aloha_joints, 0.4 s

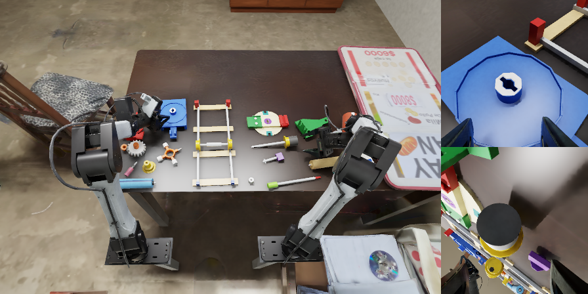R joints -34 122 87 -61 -47 27, 379 -360 70, 35 64 -68, -77 -21 -60, 61. L joints 9 121 71 9 41 31, 523 221 69, 66 -56 -49, -65 -76 -1, 51. Camera -98 -2 843, 51 -2 -86, -2 -100 2
[0.157, 2.117, 1.245, 0.155, 0.713, 0.533, 0.52, -0.593, 2.124, 1.518, -1.064, -0.817, 0.477, 0.62]

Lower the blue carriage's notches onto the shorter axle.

[0.157, 2.117, 1.245, 0.155, 0.713, 0.533, 0.51, -0.606, 2.111, 1.478, -0.977, -0.853, 0.528, 0.63]
